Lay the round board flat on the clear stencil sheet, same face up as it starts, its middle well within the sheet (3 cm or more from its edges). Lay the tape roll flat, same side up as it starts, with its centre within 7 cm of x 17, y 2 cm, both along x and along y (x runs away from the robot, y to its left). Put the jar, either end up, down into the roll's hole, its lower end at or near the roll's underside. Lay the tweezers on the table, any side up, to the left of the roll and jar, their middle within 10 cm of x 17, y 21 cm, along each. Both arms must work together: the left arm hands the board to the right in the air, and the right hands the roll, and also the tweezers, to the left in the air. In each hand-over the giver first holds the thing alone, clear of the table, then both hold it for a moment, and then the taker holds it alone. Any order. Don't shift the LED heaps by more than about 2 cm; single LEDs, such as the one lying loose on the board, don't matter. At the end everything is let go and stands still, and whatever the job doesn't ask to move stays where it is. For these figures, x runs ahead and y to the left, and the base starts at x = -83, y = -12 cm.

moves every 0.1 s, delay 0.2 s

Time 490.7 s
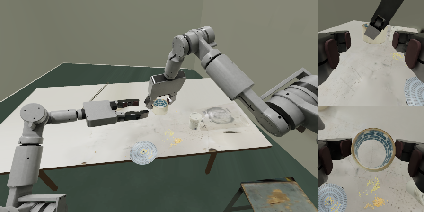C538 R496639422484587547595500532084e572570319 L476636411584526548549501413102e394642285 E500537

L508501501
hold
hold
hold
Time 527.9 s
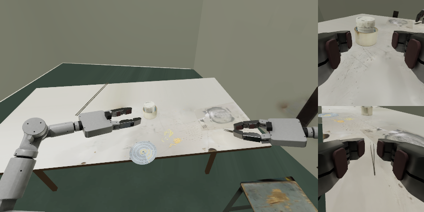C538 R603663393415535539542501591037e643625290 L461652414579526555557500418102e380646276 E500537

hold
hold
hold
hold
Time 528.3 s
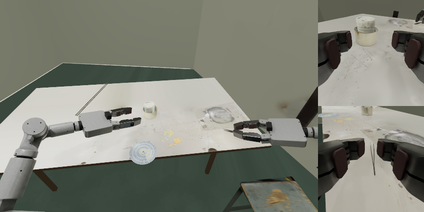C538 R603663393415535539542501591036e643625290 L461652414579526555557500418102e380646276 E500537

hold
hold
hold
hold
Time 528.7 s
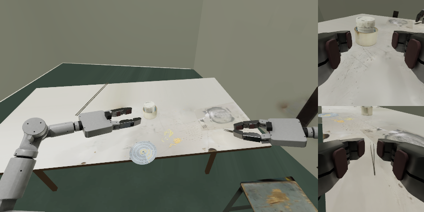C538 R603663393415535539542501591035e643625290 L461652414579526555557500418102e380646276 E500537

hold
hold
hold
hold
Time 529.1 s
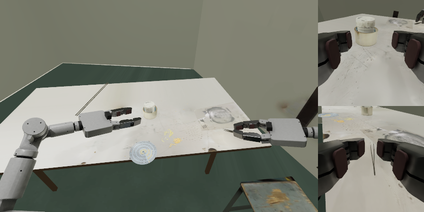C538 R603663393415535539542501591036e643625290 L461652414579526555557500418102e380646276 E500537

hold
hold
hold
hold
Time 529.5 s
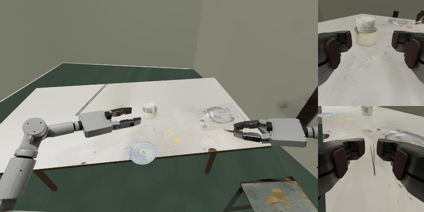C538 R603663393415535539542501591036e643625290 L461652414579526555557500418102e380646276 E500537

hold
hold
hold
hold
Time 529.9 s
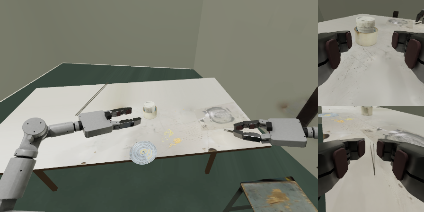C538 R603663393415535539542501591035e643625290 L461652414579526555557500418102e380646276 E500537

hold
hold
hold
hold
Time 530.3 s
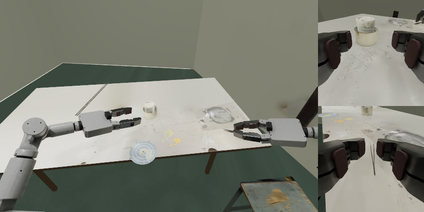C538 R603663393415535539542501591035e643625290 L461652414579526555557500418102e380646276 E500537

hold
hold
hold
hold
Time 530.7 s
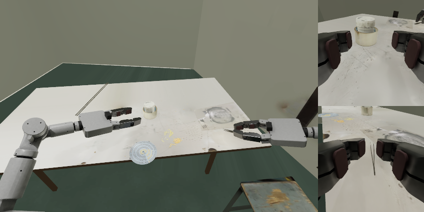C538 R603663393415535539542501591035e643625290 L461652414579526555557500418102e380646276 E500537

hold
hold
hold
hold
